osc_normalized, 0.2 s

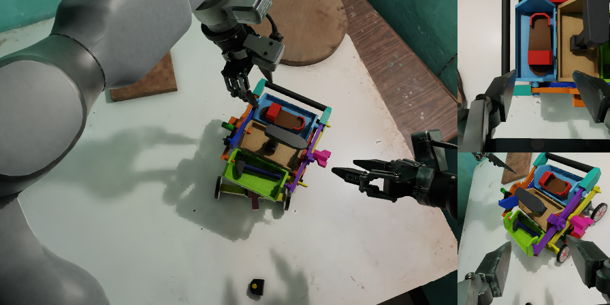R 406 -44 257, 38 67 -64, 44 -74 -51, 60. L 559 100 213, -15 -40 -90, -92 40 -2, 59. Camera 183 140 922, 33 2 -94, 6 -100 0

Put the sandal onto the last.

[0.000, 0.000, 0.000, 0.000, 0.000, 0.000, -0.36, 0.020, 0.010, -0.023, -0.001, -0.011, -0.014, -0.37]
